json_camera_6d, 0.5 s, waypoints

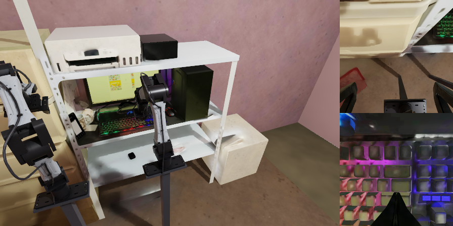R -185 40 1230, -17 55 82, 94 -17 31, 0. L -562 2 772, -16 47 87, 95 -18 27, 98. Camera 742, 0 -84 -55
{"right": {"position": [-0.185, 0.040, 1.230], "rotation": [-0.306, -0.818, 0.486, 0.936, -0.165, 0.311], "gripper": 0.000}, "left": {"position": [-0.562, 0.002, 0.772], "rotation": [-0.283, -0.862, 0.421, 0.946, -0.179, 0.271], "gripper": 0.098}}

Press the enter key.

{"right": {"position": [-0.135, -0.003, 1.144], "rotation": [-0.238, -0.909, 0.341, 0.956, -0.156, 0.249], "gripper": 0.080}, "left": {"position": [-0.562, 0.002, 0.772], "rotation": [-0.283, -0.862, 0.420, 0.946, -0.179, 0.271], "gripper": 0.098}}
